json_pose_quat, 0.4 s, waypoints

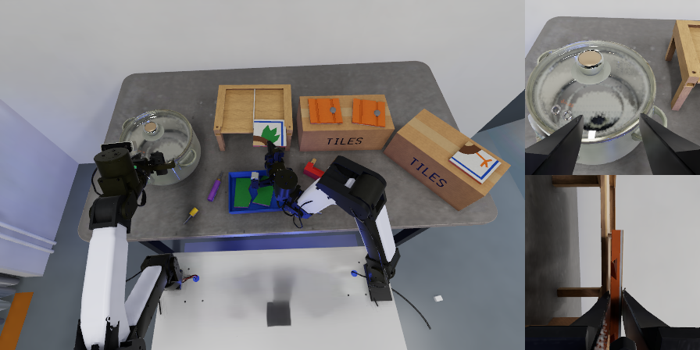R 388 -3 127, 98 20 0, 1 -2 100, 8. L 276 323 261, 84 7 -53, 9 -100 0, 44. Camera -117 22 862, 47 0 -88, -3 -100 -2
{"right": {"position": [0.388, -0.003, 0.127], "rotation": [0.440, 0.454, 0.543, 0.553], "gripper": 0.008}, "left": {"position": [0.276, 0.323, 0.261], "rotation": [0.021, -0.874, -0.038, -0.484], "gripper": 0.044}}

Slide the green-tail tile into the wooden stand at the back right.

{"right": {"position": [0.412, -0.004, 0.124], "rotation": [0.443, 0.450, 0.549, 0.548], "gripper": 0.000}}
